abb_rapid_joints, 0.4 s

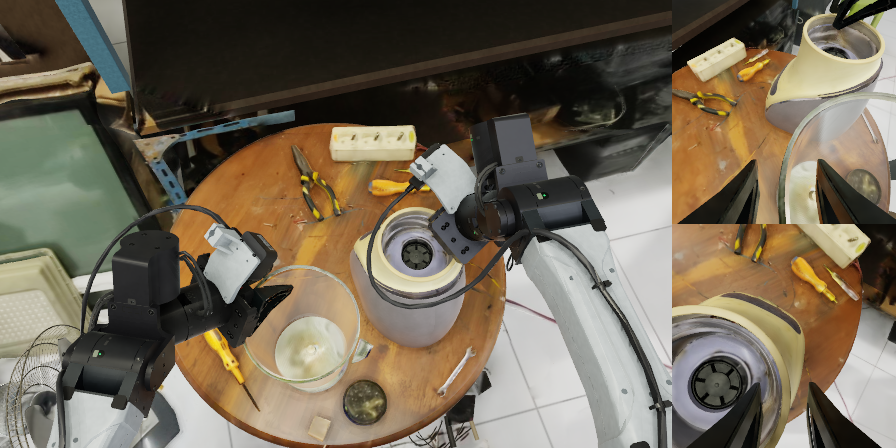R joints 11 86 80 -59 -9 -31, 345 -136 211, 39 23 -89, 68 -73 10, 32. L joints -8 55 45 -34 35 22, 255 95 221, 51 -66 -56, -75 -66 10, 40. Camera 19 -4 875, 44 3 -90, 1 -100 -2
T_ROB_R: MoveAbsJ [11.2,86.3,80.3,-58.6,-8.7,-31.1], vmax, fine, tool0;
T_ROB_R: g_MoveTo 32.3;
T_ROB_L: MoveAbsJ [-8.2,54.7,45.5,-34.2,35.2,21.6], vmax, fine, tool0;
T_ROB_L: g_MoveTo 39.8;

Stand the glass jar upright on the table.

T_ROB_R: MoveAbsJ [11.0,86.1,79.9,-57.6,-8.4,-30.3], vmax, fine, tool0;
T_ROB_R: g_MoveTo 31.5;
T_ROB_L: MoveAbsJ [-8.9,55.0,46.0,-34.3,32.2,21.5], vmax, fine, tool0;
T_ROB_L: g_MoveTo 41.3;
